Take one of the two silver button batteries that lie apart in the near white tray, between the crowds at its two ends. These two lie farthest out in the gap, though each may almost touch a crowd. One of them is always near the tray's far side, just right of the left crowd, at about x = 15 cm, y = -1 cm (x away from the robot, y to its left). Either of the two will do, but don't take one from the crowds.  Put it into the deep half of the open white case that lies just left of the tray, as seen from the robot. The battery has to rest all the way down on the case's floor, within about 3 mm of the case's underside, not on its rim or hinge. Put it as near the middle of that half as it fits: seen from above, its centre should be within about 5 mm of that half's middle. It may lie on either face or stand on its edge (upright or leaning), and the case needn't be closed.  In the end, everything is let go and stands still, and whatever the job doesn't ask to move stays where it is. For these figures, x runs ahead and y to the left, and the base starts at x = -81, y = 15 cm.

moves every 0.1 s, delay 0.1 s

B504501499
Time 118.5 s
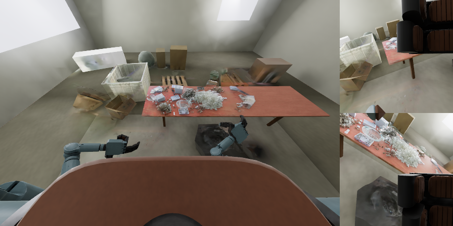C550 R610659352477571567403489478145e601626256 L407679325468548582595511531147e389631245 E500550

B509503500
B514504500
B517506500
B518506500
B518507500
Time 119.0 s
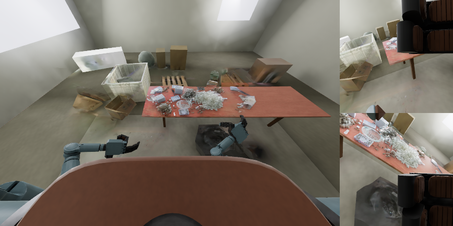C550 R610659352477571567403489478145e601626256 L406679325468548582595511531147e389631245 E500550

B518506500
B518507500
B518506500
B518507500
B518506500
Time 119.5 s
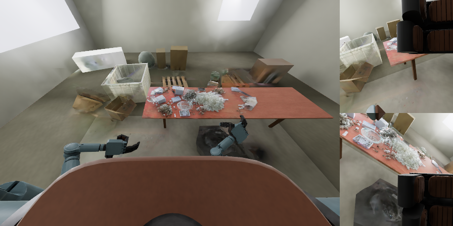C550 R610659352477571567403489478145e601626256 L407679325468548582595511530147e389631245 E500550

B518507500
B519506500
B519507500
B519506500
B518507500
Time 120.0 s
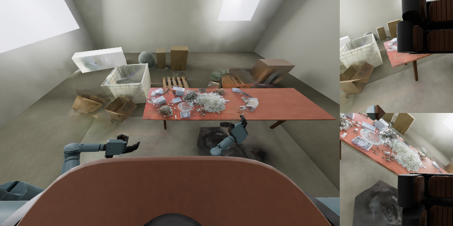C550 R610659352477571567403489478145e601626256 L407679325468548582595511530147e389631245 E500550

B518506500
B518507500
B518506500
B518506500
B518506500
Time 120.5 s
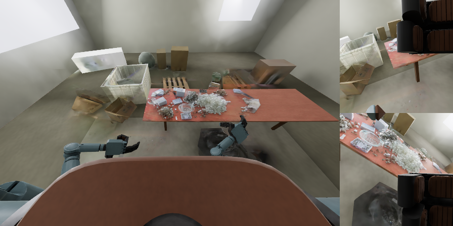C550 R610659352477571567403489478145e601626256 L407679325468548582595511530147e389631245 E500550

B518507500
B518507500
B518507500
B518507500
B518506500
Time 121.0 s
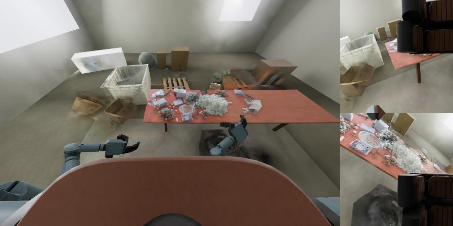C550 R610659352477571567403489478145e601626256 L407679325468548582595511530147e389631245 E500550

B518506500
B518506500
B518506500
B518507500
B518507500
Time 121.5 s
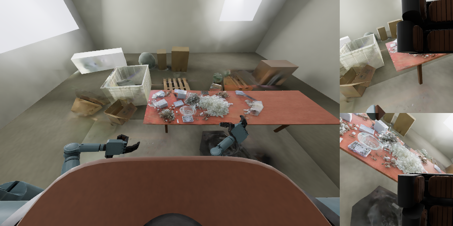C550 R610659352477571567403489478145e601626256 L407679325468548582595511530147e389631245 E500550

B519507500
B519506500
B519506500
B518506500
B518507500
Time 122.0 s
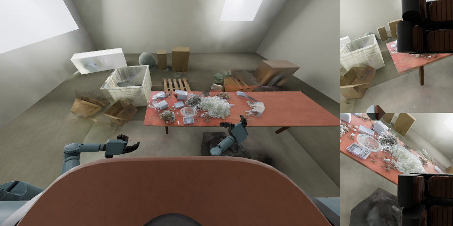C550 R610659352477571567403489478145e601626256 L407679325468548582595511530147e389631245 E500550

B518507500
B518507500
B518506500
B518506500
B518506500
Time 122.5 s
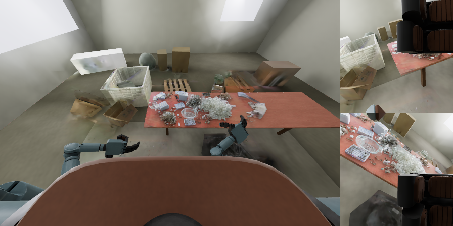C550 R610659352477571567403489478145e601626256 L407679325468548582595511530147e389631245 E500550

B518507500
B518507500
B518507500
B518506500
B518506500
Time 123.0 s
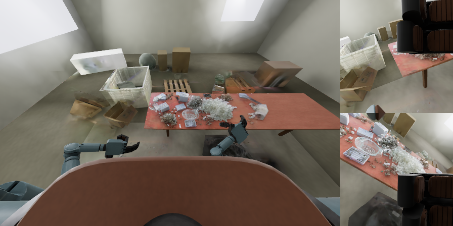C550 R610659352477571567403489478145e601626256 L407679325468548582595511530147e389631245 E500550

B518506500
B518506500
B518507500
B519507500
B519507500
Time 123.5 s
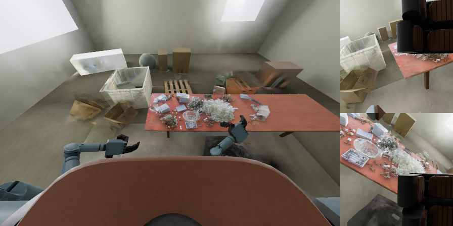C550 R610659352477571567403489478145e601626256 L407679325468548582595511530147e389631245 E500550

B519507500
B518506500
B518506500
B518506500
B518506500
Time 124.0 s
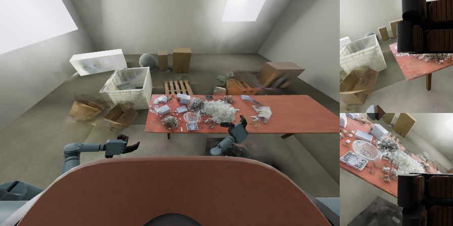C550 R610659352477571567403489478145e601626256 L407679325468548582595511530147e389631245 E500550

B518507500
B518507500
B518507500
B518506500
B518506500
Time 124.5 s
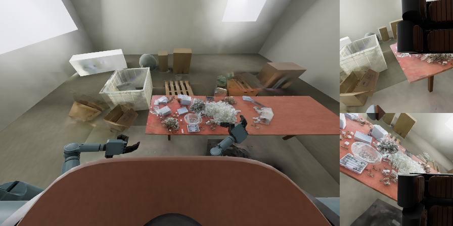C550 R610659352477571567403489478145e601626256 L407679325468548582595511530147e389631245 E500550

B518506500
B518507500
B518507500
B518507500
B519506500
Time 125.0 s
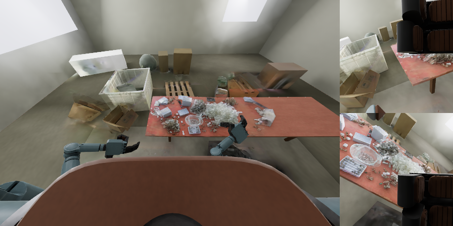C550 R610659352477571567403489478145e601626256 L407679325468548582595511530147e389631245 E500550

B519506500
B519506500
B518507500
B518507500
B518507500
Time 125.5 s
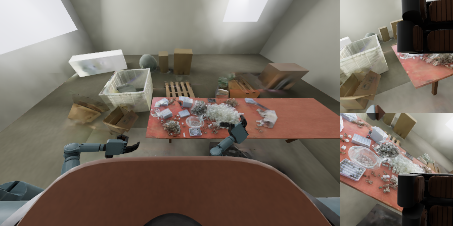C550 R610659352477571567403489478145e601626256 L407679325468548582595511530147e389631245 E500550

B518506500
B518506500
B518506500
B518506500
B518507500
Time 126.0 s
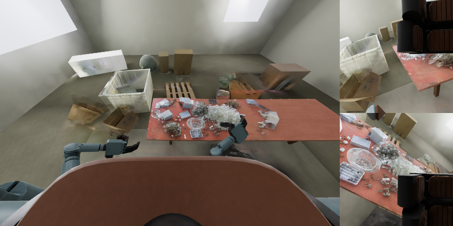C550 R610659352477571567403489478145e601626256 L407679325468548582595511530147e389631245 E500550

B518507500
B518507500
B518506500
B518506500
B518506500
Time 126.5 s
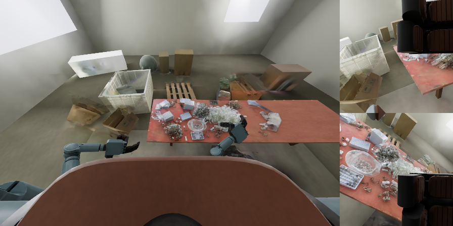C550 R610659352477571567403489478145e601626256 L407679325468548582595511530147e389631245 E500550

B518507500
B518507500
B519507500
B519506500
B519506500
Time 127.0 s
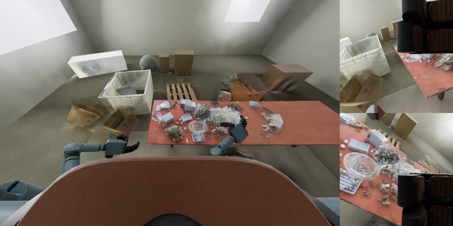C550 R610659352477571567403489478145e601626256 L407679325468548582595511530147e389631245 E500550

B518506500
B518507500
B518507500
B518507500
B518506500
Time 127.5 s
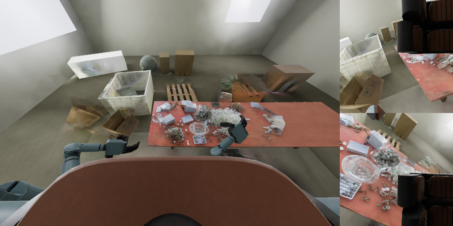C550 R610659352477571567403489478145e601626256 L407679325468548582595511530147e389631245 E500550

B518506500
B518506500
B518506500
B518507500
B518507500
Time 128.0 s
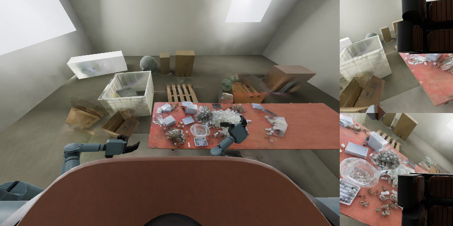C550 R610659352477571567403489478145e601626256 L407679325468548582595511530147e389631245 E500550

B518507500
B518507500
B518506500
B518506500
B518506500
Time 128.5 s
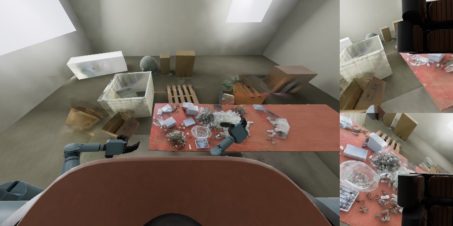C550 R610659352477571567403489478145e601626256 L407679325468548582595511530147e389631245 E500550

B518506500
B519507500
B519507500
B519507500
B518507500
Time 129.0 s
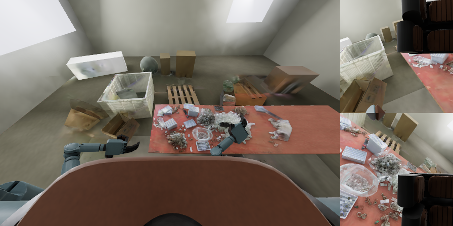C550 R610659352477571567403489478145e601626256 L407679325468548582595511530147e389631245 E500550

B518506500
B518506500
B518506500
B518506500
B518507500
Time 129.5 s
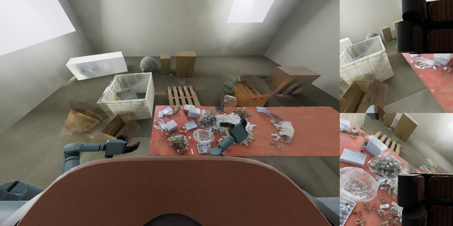C550 R610659352477571567403489478145e601626256 L407679325468548582595511530147e389631245 E500550

B518507500
B518507500
B518506500
B518506500
B518506500
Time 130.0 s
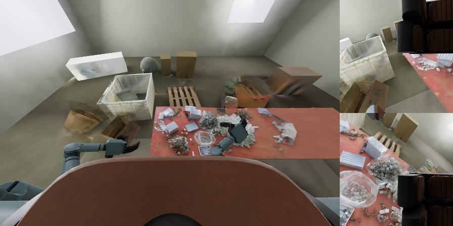C550 R610659352477571567403489478145e601626256 L407679325468548582595511530147e389631245 E500550

B518506500
B518507500
B518507500
B518507500
B518507500
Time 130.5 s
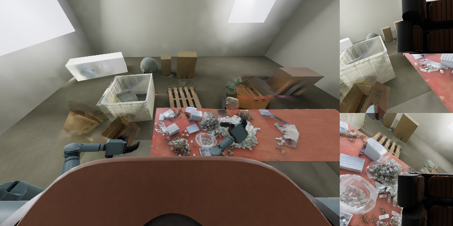C550 R610659352477571567403489478145e601626256 L407679325468548582595511530147e389631245 E500550

B519506500
B519506500
B519506500
B518506500
B518507500
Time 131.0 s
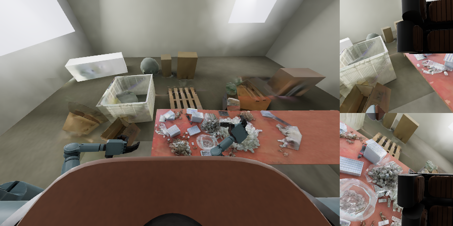C550 R610659352477571567403489478145e601626256 L407679325468548582595511530147e389631245 E500550

B518507500
B518507500
B518506500
B518506499
B518506500
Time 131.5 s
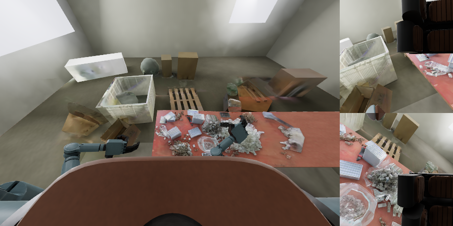C550 R610659352477571567403489478145e601626256 L407679325468548582595511530147e389631245 E500550

B518507500
B518507500
B518507500
B514505500
B509503500
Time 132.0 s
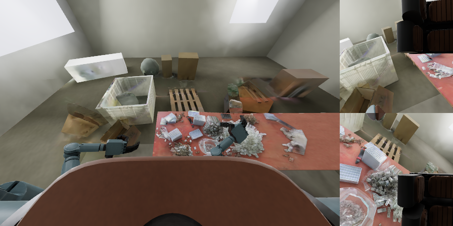C550 R610659352477571567403489478145e601626256 L407679325468548582595511530147e389631245 E500550

hold
hold
hold
R499501500e500500500
R496505500498498499500e500500500
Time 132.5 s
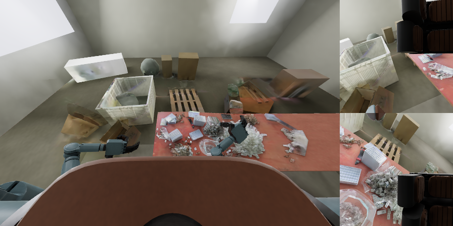C550 R610660352477571566403489478145e601626256 L407679325468548582595511530147e389631245 E500550

R492511500497496499500e500500499
R489517498495495498500e500500500
R486522497493493497500e500500500
R484526496492492497500e500500499
R484531493491491496500e499500499
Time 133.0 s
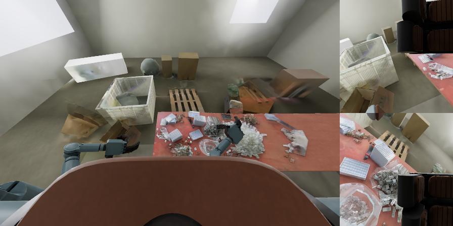C550 R604667352473577558405490470145e600626256 L407679325468548582595511530147e389631245 E500550

R484534490490490495500e499500499
R486537487489489494500e499500498
R487540485489489493500e498500498
R491542482488490492500e497501498
R495541480488489492500e498501496
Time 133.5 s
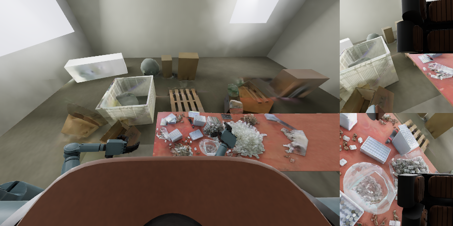C550 R596690344474591533412492453145e599626255 L407679325468548582595511530147e389631245 E500550

R500540477488489491500e500502494
R505539476488490490500e499502494
R508536477489490490500e499502494
R512532478489490490500e500502492
R515528479490490490500e501503490
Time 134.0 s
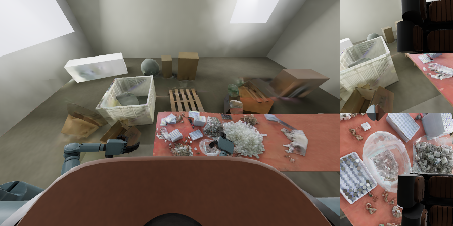C550 R598708334484598511420494440145e598627253 L407679325468548582595511530147e389631245 E500550

R517524481492491490500e500503491
R517519484493491490500e499503491
R514515488494490490500e501503489
R514513490495491491500e501503489
R510509492496491492500e502503489
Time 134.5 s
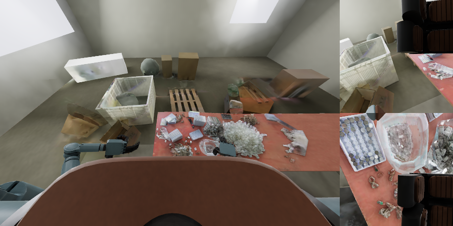C550 R606719325502600495431498427145e598629247 L407678325468548582595511530147e389631245 E500550

R507508494496491494500e502503489
R503506495496491495500e503502489
R498505496497491496500e505502488
R495504496497491497500e508503487
R489504496497490498500e510502487
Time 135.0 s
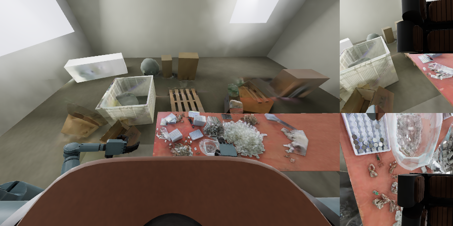C550 R608722322513599490444499417145e599630241 L407678325468548582595511530147e389631245 E500550

R485503496498491499500e511501491
R484505493497491500500e511500494
R483505492497491500500e510499495
R482504492497492500500e508499496
R482505491497493501500e507499497
